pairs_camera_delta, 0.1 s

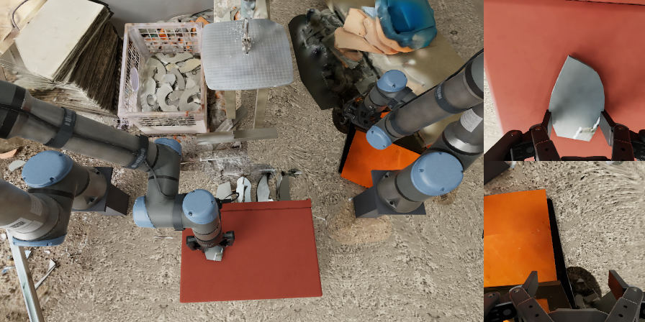R 473 -145 1165, -1 36 93, -87 -46 16, 87. L -90 275 884, 1 57 82, 99 -10 5, 59. Camera 656, 1 -36 -93

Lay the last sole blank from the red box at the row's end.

R: position x=+0 y=+0 z=+0 grip=+1 | L: position x=+0 y=-6 z=-15 rotation rx=+0.0 ry=+0.1 rz=+0.0 grip=-41
